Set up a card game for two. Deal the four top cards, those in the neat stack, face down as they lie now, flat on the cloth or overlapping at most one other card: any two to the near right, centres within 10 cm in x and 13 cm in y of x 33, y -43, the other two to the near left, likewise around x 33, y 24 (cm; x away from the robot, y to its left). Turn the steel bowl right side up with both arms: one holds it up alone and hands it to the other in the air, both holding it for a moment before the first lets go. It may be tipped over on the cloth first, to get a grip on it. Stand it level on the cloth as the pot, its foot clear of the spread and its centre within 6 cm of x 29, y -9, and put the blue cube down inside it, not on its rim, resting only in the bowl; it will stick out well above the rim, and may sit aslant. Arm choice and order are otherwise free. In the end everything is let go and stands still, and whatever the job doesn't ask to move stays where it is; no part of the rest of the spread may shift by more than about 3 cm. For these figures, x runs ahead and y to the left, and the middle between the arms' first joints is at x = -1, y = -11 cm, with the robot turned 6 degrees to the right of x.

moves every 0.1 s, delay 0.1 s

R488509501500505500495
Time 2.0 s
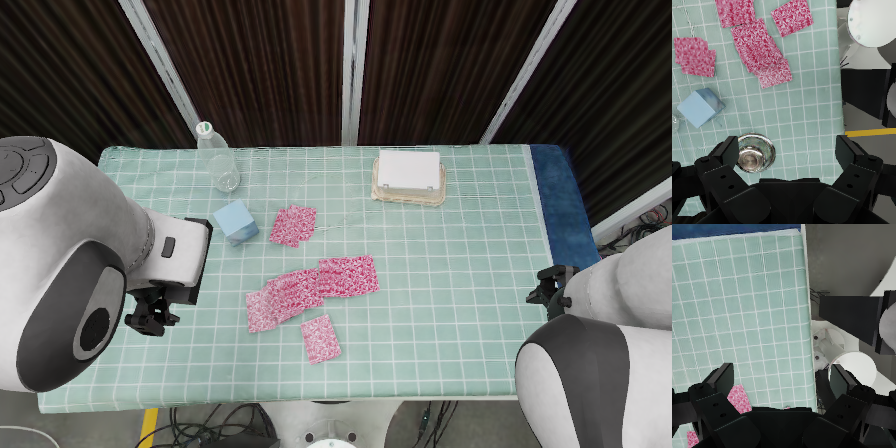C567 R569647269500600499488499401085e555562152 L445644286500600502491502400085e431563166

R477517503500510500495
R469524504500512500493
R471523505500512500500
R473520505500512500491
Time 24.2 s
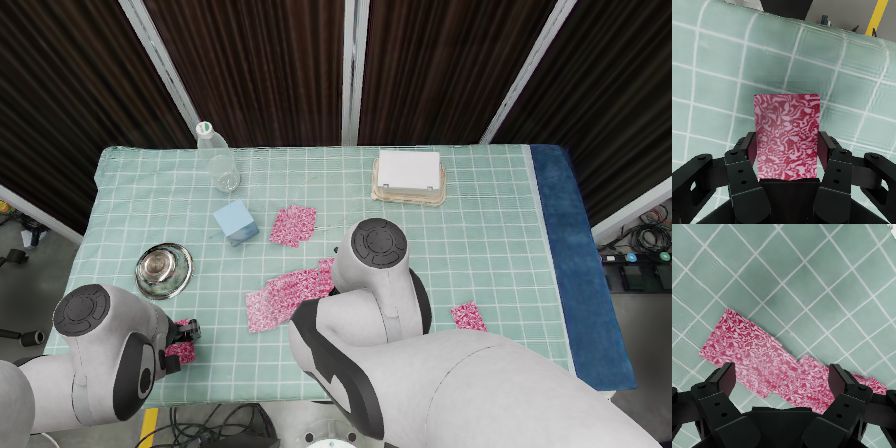C567 R502701298490599506432498427082e542561215 L418715275499600501404500472053e430556220

R492501502500499501500 L497506501
R491500503500498500500 L498506500
R488500502 L497508500
R490501502500498500500 L499507501
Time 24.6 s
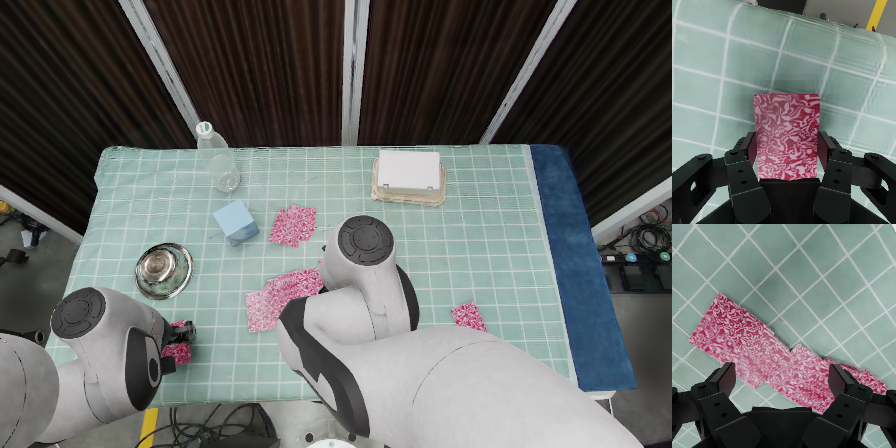C567 R498701298490599506433498425082e540561216 L417718275499600501404500472053e431558227

R493501502 L498505501
R494500503500498501500 L497505499
R492501502 L499505500
R493501501 L499505501
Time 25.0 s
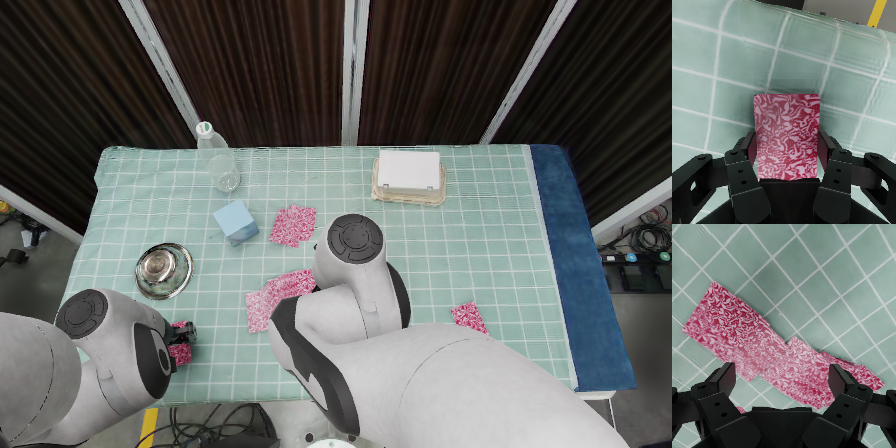C567 R496701299489599506435498424082e539562217 L416720275499600501404500472053e432559231

R496501501 L500502501
hold
hold
hold
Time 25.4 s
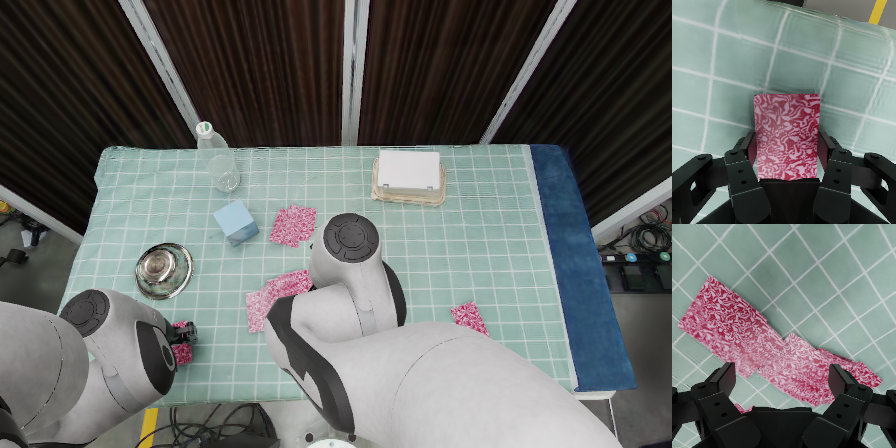C567 R495701299489599506435498424082e539562217 L416721275499600501404500473053e432560233

hold
hold
hold
hold
hold
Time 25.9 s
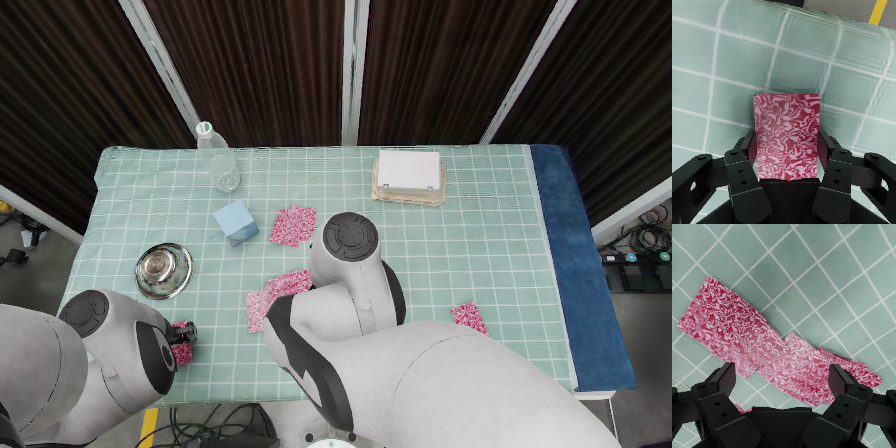C567 R495701299489599506435497424082e538563218 L416721275500600501404500473053e432559232

R488500502501498500500 L500500500499500500516
R475500504501496501500 L500500499499500500516
R467501505501496501500 L500500501500500500516
R469501504500497500500 L500500500500500500508
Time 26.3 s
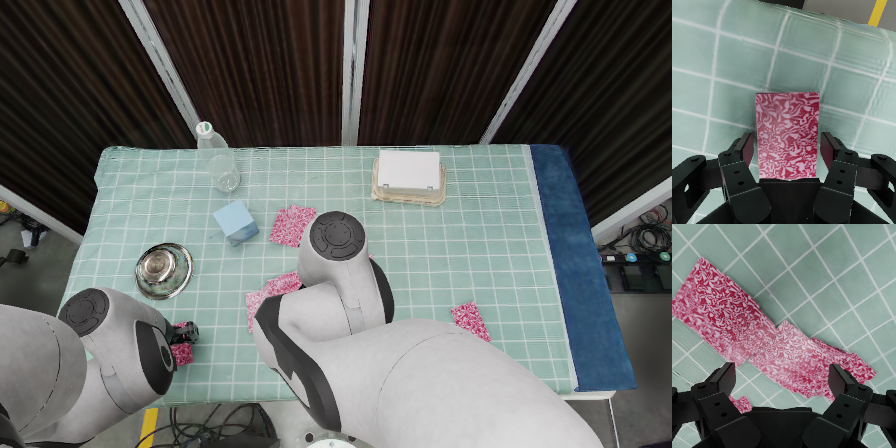C567 R486701300488599506439497421082e536564219 L416721275500600501404500472068e432559232

R472501504501497500500 L499496500
R471500503501496500500 L500491500
R471502502501496500500 L501484500
R472502503501497500500 L500481498
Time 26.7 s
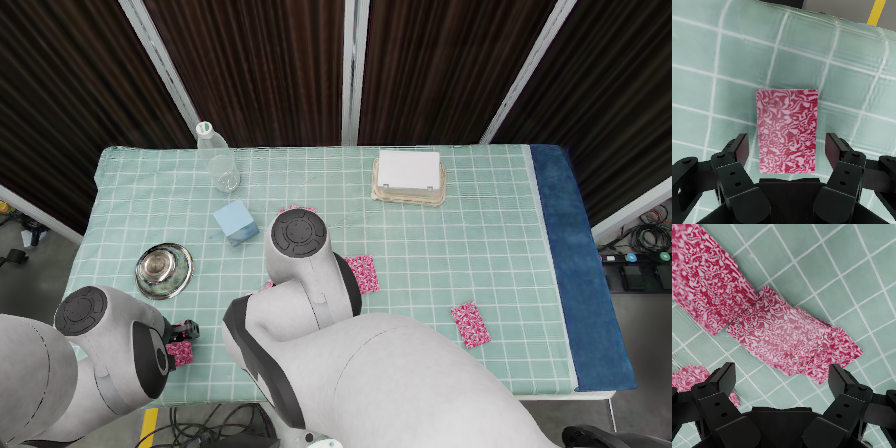C567 R474701301487599507444498417082e531567221 L416718276500600501404500473068e431558226

R472501503501497501500 L495476504498493498494
R474501502500497501500 L491471511496487497494
R483501502 L493477512496490497495
R481500502500498500500 L492480513496490497493
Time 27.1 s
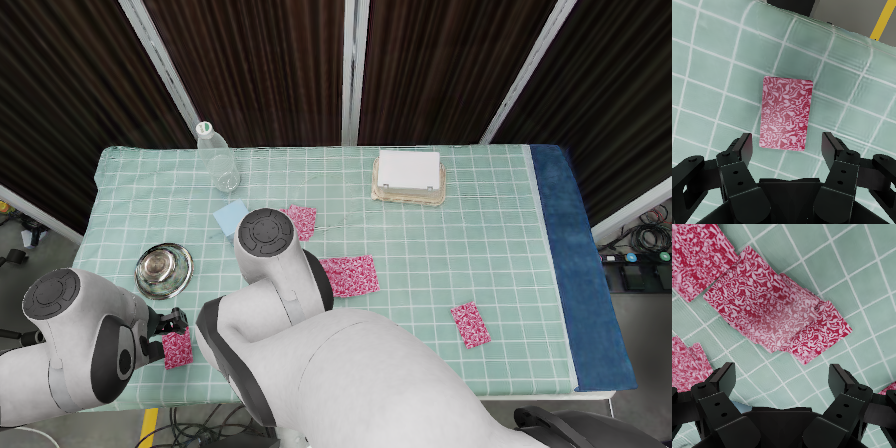C567 R463702302485599506447498415082e526570223 L413707279503600498408502461062e427555213

R476500502501497500500 L490481514496486497493
R481501501 L491483513497490497494
R481502502501498500500 L490487515496490497494
R480501503501497500500 L488494518495487496494
